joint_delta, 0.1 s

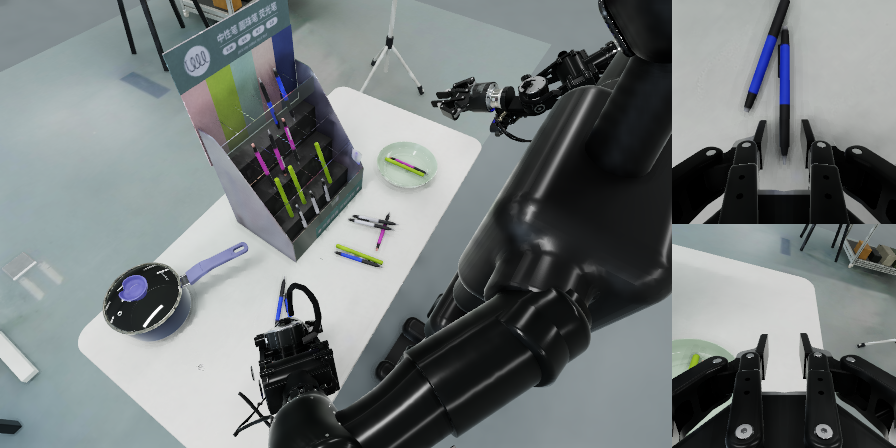R joints -19 -80 60 118 69 10 33, 358 -426 207, 87 -9 -49, 5 -96 27, 30. L joints -51 57 7 -89 -75 19 4, 330 308 37, 31 -26 -91, -64 -77 0, 31. Camera 103 451 860, 32 -45 -84, -82 -58 0

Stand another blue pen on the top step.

L503495501508503495503499
